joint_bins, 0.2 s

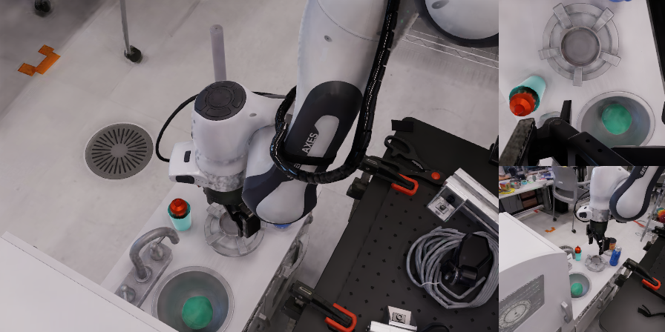R joints -9 49 10 -118 -30 165 -46, 541 52 165, 0 0 -100, -96 30 0, 85. Camera 270 412 1059, 28 -45 -85, -85 -53 0

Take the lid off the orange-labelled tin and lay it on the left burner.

done
